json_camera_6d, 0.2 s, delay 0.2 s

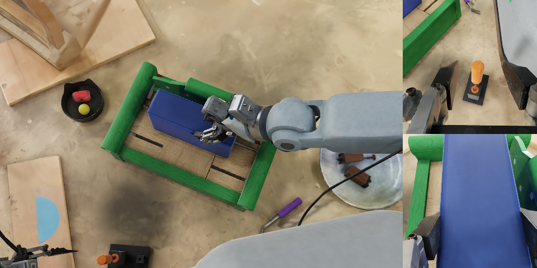R -9 -33 1036, -62 -5 78, 39 -89 25, 68. L -262 268 852, 74 4 67, 19 95 -26, 47. Camera 1221, 0 -27 -96
{"right": {"position": [-0.009, -0.033, 1.036], "rotation": [-0.683, -0.457, -0.569, 0.388, -0.888, 0.247], "gripper": 0.068}, "left": {"position": [-0.262, 0.268, 0.852], "rotation": [0.642, -0.321, -0.696, 0.190, 0.946, -0.262], "gripper": 0.047}}

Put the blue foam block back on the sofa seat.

{"right": {"position": [-0.009, -0.034, 1.036], "rotation": [-0.681, -0.456, -0.573, 0.389, -0.888, 0.245], "gripper": 0.092}, "left": {"position": [-0.262, 0.268, 0.852], "rotation": [0.642, -0.321, -0.696, 0.190, 0.946, -0.262], "gripper": 0.048}}
